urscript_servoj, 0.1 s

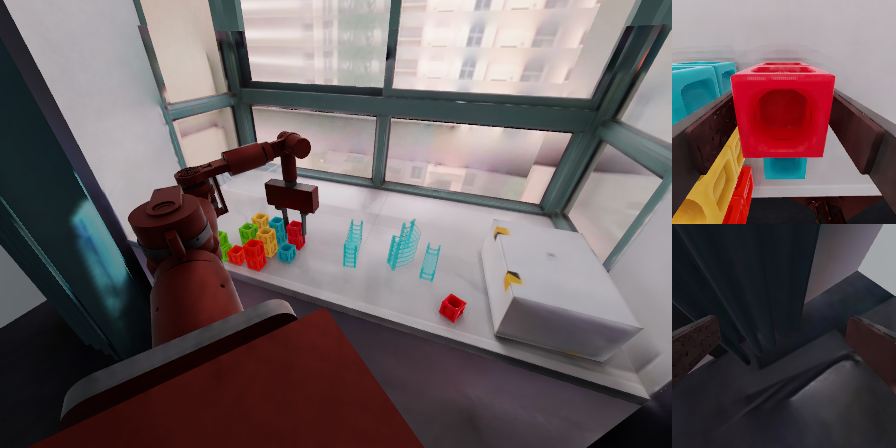R joints 113 -77 -85 -78 17 53 -9, 613 -405 -99, 76 1 -65, 1 -100 0, 94. L joints -2 8 -3 -76 -89 95 -31, 353 760 66, 1 0 -100, 61 -79 1, 57. Torso joints 480. Base. Head 58 33. Camera 78 45 589, 43 71 -55, 86 -52 0
servoj([1.9635, -1.3497, -1.4908, -1.3672, 0.3011, 0.9251, -0.1646]) # right
rq_move(0) # right
servoj([-0.0389, 0.1324, -0.0552, -1.3310, -1.5582, 1.6549, -0.5491]) # left
rq_move(101) # left
set_torso([0.480])
set_base([0.000, 0.000, 0.0000])
set_head([1.0189, 0.5729])

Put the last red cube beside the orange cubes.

servoj([-0.0616, 0.1377, -0.0662, -1.3261, -1.5525, 1.6883, -0.5482]) # left
rq_move(103) # left
set_base([0.000, 0.000, 0.0007])
set_head([1.0166, 0.5730])
